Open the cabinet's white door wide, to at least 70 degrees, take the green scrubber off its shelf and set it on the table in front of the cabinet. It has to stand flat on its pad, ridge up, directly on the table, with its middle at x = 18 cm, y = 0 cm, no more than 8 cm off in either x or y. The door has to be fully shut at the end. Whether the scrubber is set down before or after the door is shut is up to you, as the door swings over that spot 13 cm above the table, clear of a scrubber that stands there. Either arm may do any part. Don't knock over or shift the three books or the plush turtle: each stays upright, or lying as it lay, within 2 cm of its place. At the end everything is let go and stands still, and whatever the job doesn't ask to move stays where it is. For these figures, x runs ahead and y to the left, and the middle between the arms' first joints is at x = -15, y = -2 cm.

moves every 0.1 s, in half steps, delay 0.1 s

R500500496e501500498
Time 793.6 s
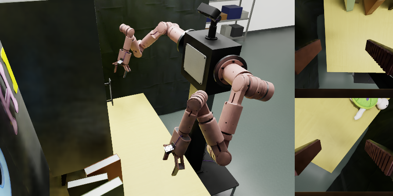C534 R445700616471595489415481549081e479671662 L522700408476596488464502593081e574673404

R503504486499502497500e498500493 L495498502
R506508472493506495500e499504485 L495498502
R505508457490508492500e498504476
R506510443491510490500e495502466
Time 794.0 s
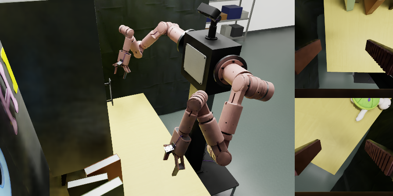C534 R445701612474595486417485553081e479672660 L522700408476596488464502593081e574673404

R509512429489514490500e496502458
R514514416487514489500e498502452
R519514407490514488500e497500445
R524514400492516488500e497496439
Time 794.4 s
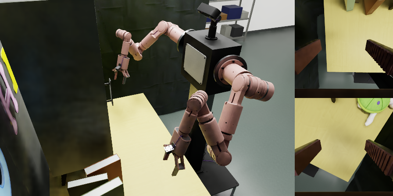C534 R447704595480596480423497564081e479672650 L522700408476596488464502593081e574673404

R526514390491518490500e499494434
R531514388493516491500e500490430
R535514387496514494500e501484428
R540512387498516499500e502478424
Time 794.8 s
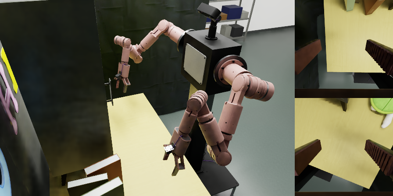C534 R452707571483596476434507574081e479671635 L522700408476596488464502593081e574673404

R542510387500516504500e503472422
R538508390501514509500e506466421
R534504397501512515500e509464424
R530498402498510523500e512460428
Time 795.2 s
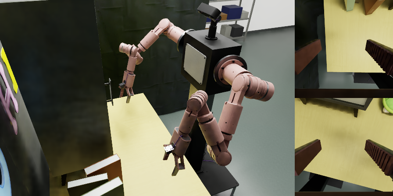C534 R460710546476595478444505583081e480665618 L522700408476596488464502593081e574673404

R525492405496510528500e513456430
R512486411491508535500e514452433
R505474412487506540500e517450438
R495462415484504543500e521446437
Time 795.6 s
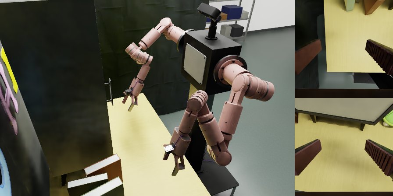C534 R464707525452585476452498588081e484655603 L522700408476596488464502593081e574673404

R489448415481500546500e523446444
R486436416477498545500e525448450
R486424416474494546500e526448454
R488414417473490545500e525448460
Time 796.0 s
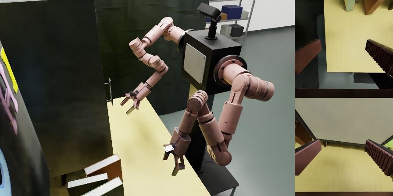C534 R461695505427558464453497588081e489644591 L522700408476596488464502593081e574673404

R494404419471486543500e526450465
R502400426473484539500e524454470
R506400432475484538500e525458473
R512404438477484534500e526462476
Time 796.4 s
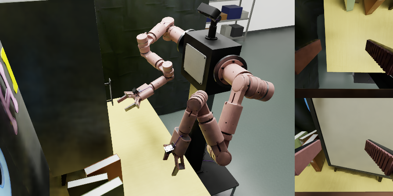C534 R461674487419523446445500583081e495634583 L522700408476596488464502593081e574673404

R518414447479484528500e522466480
R516426457483486523500e518472485
R514440467487488519500e514478490
R513456477491490514500e509484493
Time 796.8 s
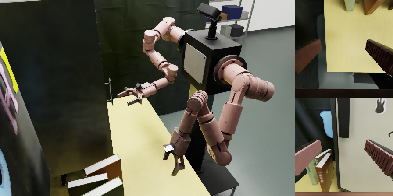C534 R465656475424498435435501576081e500627579 L522700408476596488464502593081e574673404

R506476489495496509500e505492498
R496494499e501498498
R495502502
R494502504
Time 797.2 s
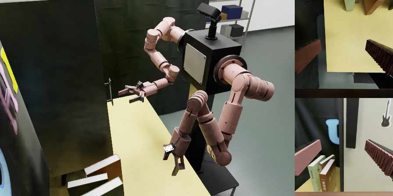C534 R467651472427491432432500573081e501625578 L522700408476596488464502593081e574673404

R494502504
R494502504
R494502504
R495502502
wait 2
R488500498
R476500495
R472500494 Le511486476
R472500494 Le514482467
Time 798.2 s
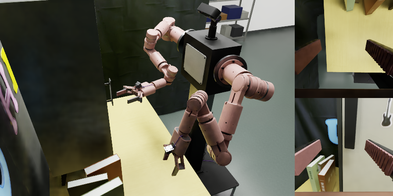C534 R464651472427491432432500573081e500626578 L521700409475596489464502593081e574673403

R472500496e483510511 L502500494
R472500494e483512511
R477504498
R481502495 Le516476463
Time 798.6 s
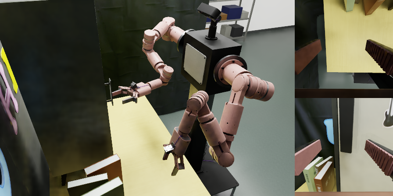C534 R459651470427491432432500573081e498627580 L521700409475596488465502593081e575671400

R477500487 Le517472459
R475500487 L503500497
R486500493501500498460
R496500500501500498460e492506505
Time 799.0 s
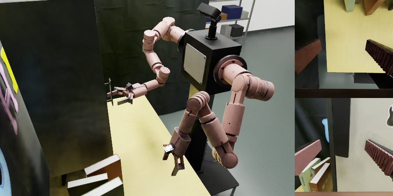C534 R454651468427491433432500574077e498628580 L521700408475596488464502593081e577668397

R497500501500500500460e494508504
R500502500500500500460
R500500500500500500463
R500500500500500500472
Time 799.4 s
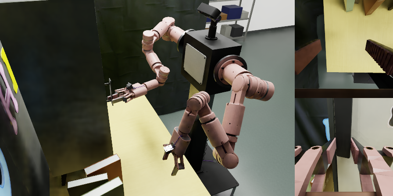C534 R454650468427491432432500573028e498628580 L521700409475596488464502593081e577668396

R500500500500500500472
R500500500500500500472
R510500508500496500490 L491498507500502504500
R520500514500494500490 L482498515500504506500
R520500514500492500490 L479498516500504506500e500490489
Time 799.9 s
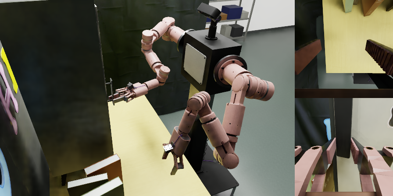C534 R456650469429491431430500572028e496628581 L520700410473596489465501594081e577668396

R523500513500492500490 L479498518500504506500e500488487
R522500515500492500490 L479498516500506506500
R523500513500492500490 L479498516499504508500
R522500515500492500490 L479498516499504508500
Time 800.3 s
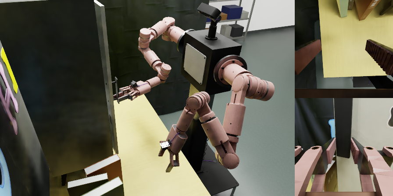C534 R461650472433491426426500567028e491626584 L515699413468594489468500595081e577667395

R522500515500492500490 L479498518500506506500
R514500509 L488498510
R513500511500496500490 L488498510500502504500
R517498517500494500490 L481496516500504506500
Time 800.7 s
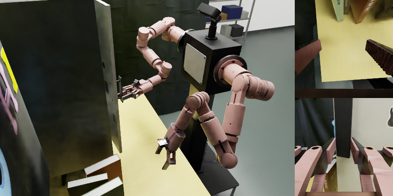C534 R466650474437491423423500564028e488624586 L511699416463593490471499596081e576667396

R519498518500492500490 L480496518500504506500
R519500518500492500490e481500516 L480494518499504508500
R519500518500492500490e481500516 L480496518499506508500
R519500518500492500490 L480496520500506506500
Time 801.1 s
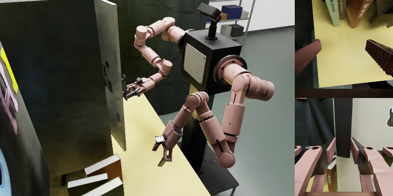C534 R470650478442491419419500558028e485623588 L507698420458590491474497596081e575668397

R518500520500494500490 L480496518500504506500e489512517
R518500520500494500490 L479496518500504506500e491512518
R511500510 L487498512
R508500512500494500490 L489496513500502504500
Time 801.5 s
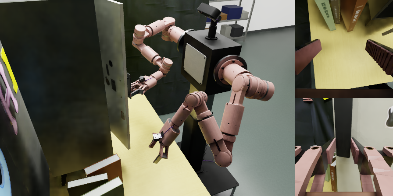C534 R475650482446491416416500554029e482622591 L503697424454588493477496597081e574670400

R515500518500492500490 L482492519499504508500
R516498521500494500490 L482494519499506508500
R516500521500494500490 L482494519500504506500
R516500521500492500490 L482494519500504506500
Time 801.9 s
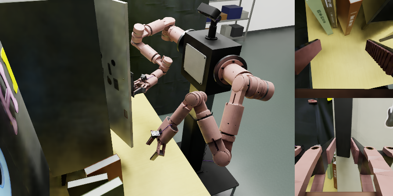C534 R478650485451491414413500550029e480621593 L499696427449586494480495598081e573671401

R516500521500492500490 L482492521500506506500
R515500523500494500490 L482494519500504506500e493510519
R515500523500492500490 L480494518499504508500e495512519
R508500514 L488496515
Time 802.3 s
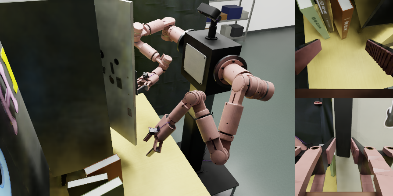C534 R483650490456491411410500544029e477619596 L495694432444583495484495598081e571672404

R505500515500496500490 L491496514501504503500
R511500521500494500490 L485492518500504506500
R513500524500494500490 L484490520499504508500
R513500522500492500490 L485492522500504506500
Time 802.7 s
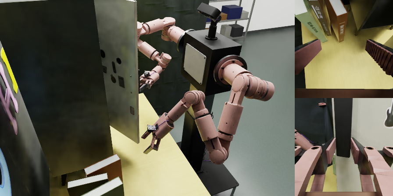C534 R485650494461491409408500540029e475618598 L492693435440580497486494599081e570673405

R513500524500492500490 L484492520500504506500
R510500525500494500490 L482492521500504506500
R511500523500494500490 L484492520500504506500
R513500524500494500490 L484490520500506506500
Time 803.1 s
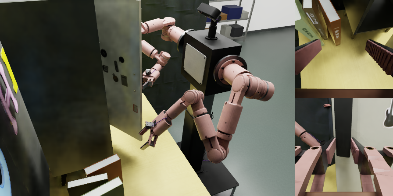C534 R489650499466491406406500534029e473617601 L488691440436577499490493599081e569674407

R507500515 L489496513e499510515
R505500515500496500490 L491494514500502506500e500512517
R509500522500492500490 L488490521501504509500
R507500526501492498490 L487492523500504506500
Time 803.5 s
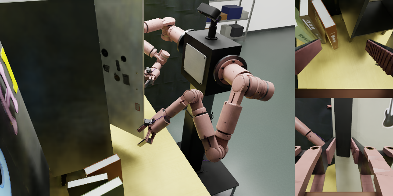C534 R491650503470491405405500530029e471616603 L485689443433574500493493600081e569675410

R507500526501494498490 L486490520500504506500
R506500525500494500490 L485490522500504506500
R508500524498492499490 L486490520500504506500
R508500524498492499490 L486490520500506506500
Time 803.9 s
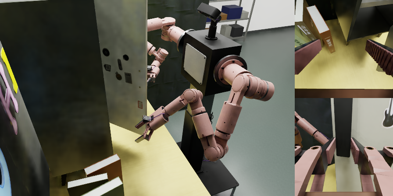C534 R494650509477491403403500524029e469614607 L483687448429570502496493600081e568676412

R507502526500494500490 L486490520500504506500
R503500516 L491494514
R503500516500496500490 L493494514499504504500
R506500525500492500490 L489488519499504508500
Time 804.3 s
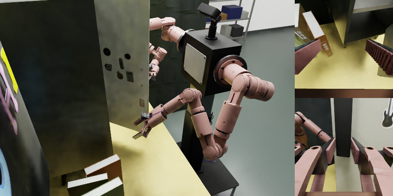C534 R496650513481491402402500519029e467613611 L480685452426568504499493600081e567676413

R505500527501492498490 L487488523500504506500
R503500527501494498490 L489490524500504506500
R503500527500494500490 L488488521499504508500e501508515
R503500527500494500490 L490490522500506506500
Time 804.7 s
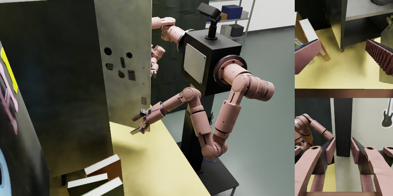C534 R497650519487491401401500513029e465611615 L477682456423563506503493600081e566677415

R503500527500494500490 L489488524500504506500
R505502527500492500490 L488488521500504506500
R503502516 L493494514
R498500516500496500490 L493492514500502504500
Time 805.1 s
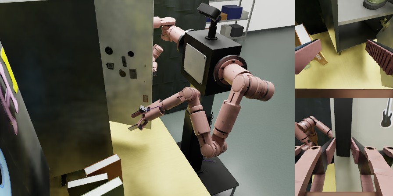C534 R499650525492491401400500508029e463610620 L475680461420560509506493600081e566678417

R499500525501494498490 L491488520500504506500
R500500528501494498490 L492490523500504506500
R500500528500494500490 L492488523499504508500
R499500527500494500490 L491488524500504506500
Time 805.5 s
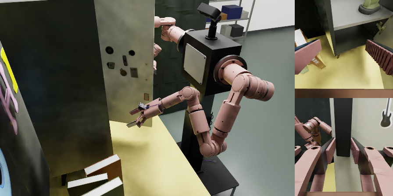C534 R500650530497491400400500503029e462608624 L473677465418555511509494599081e565678419

R499500527500492500490 L491488524500504506500e500510523
R500500528500492500490 L490486522499504508500e502512524
R500502528500494500490e500488513 L492490523500504506500
R498502516e501492503 L494494515
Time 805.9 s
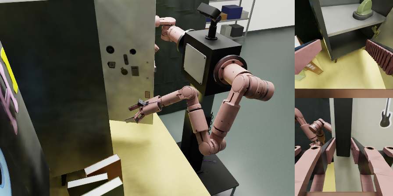C534 R500650536504491400400500496029e461605629 L471674470415551513512495599081e565680422

R498500516501496498490 L494492515500504504500
R497500525500492500490 L492486521500504506500
R497500526500492500490 L494486521500504506500e501510526
R497500526500494500490 L494486523500504506500e506514530
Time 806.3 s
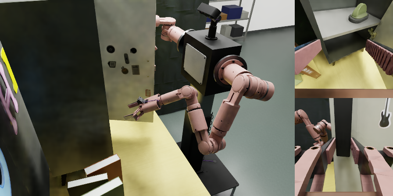C534 R500650541509491401400500491029e461603632 L469672474413548516516495599081e565680424

R497500526500494500490 L494488523500504506500
R497502526500494500490 L493488525500504506500
R497500526500494500490 L494488523500504506500
R497500526500494500490 L494486523500504506500
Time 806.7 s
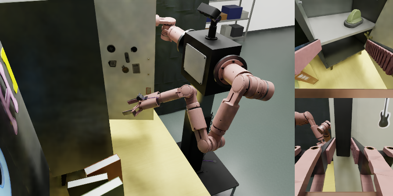C534 R500650546514491401401500486029e461601637 L468669479412543518519496598081e565682429

R498502518 L495492513e508512524
R496502516500496500490 L498494512500502504500e512514526
R495500519500494500490 L498492516500504504500
R495500519502494501490 L498492516499504504500
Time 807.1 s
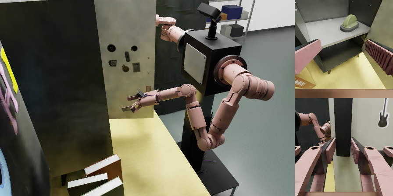C534 R499650551518490402402500482029e461599640 L467667483410540520521497598081e566684433

R496500518502496501490 L496490516500502506500
R495500513500496500490 L497492514e509510522
R495502513e501496492 L498494512499502502500e507510526
R495500513500496500490e502496488 L498494512501504503500
